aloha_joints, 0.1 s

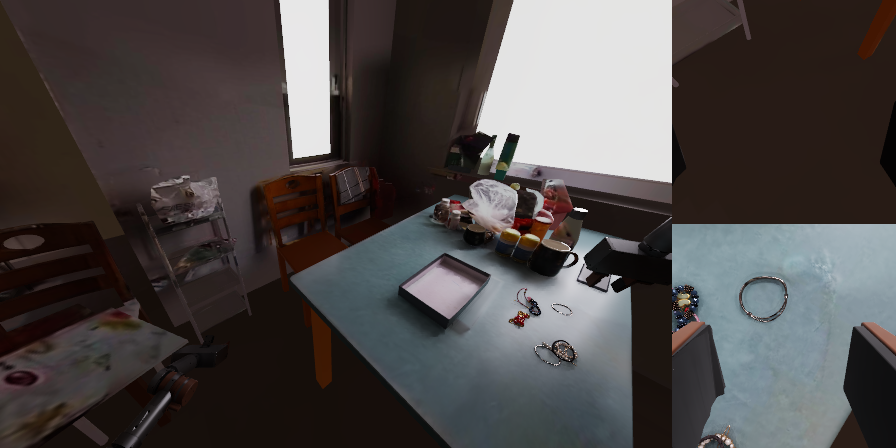R joints -16 -3 33 -87 84 91 29, 587 -738 152, 27 -11 -96, -39 -92 0, 44. L joints -81 -92 90 -95 15 38 -20, 666 462 -240, 76 1 -66, 1 -100 0, 72. Torso joints 342. Base. Head 0 28. Camera 143 0 576, 88 0 -47, 0 -100 0
[-1.418, -1.600, 1.564, -1.658, 0.257, 0.671, -0.345, 1.00, -0.287, -0.060, 0.571, -1.525, 1.463, 1.590, 0.504, 0.62, 0.342, 0.000, 0.000, 0.000, 0.000, 0.492]

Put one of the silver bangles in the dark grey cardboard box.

[-1.418, -1.600, 1.564, -1.658, 0.257, 0.671, -0.344, 1.00, -0.288, -0.060, 0.571, -1.525, 1.463, 1.590, 0.504, 0.62, 0.342, 0.010, -0.001, 0.015, 0.000, 0.492]
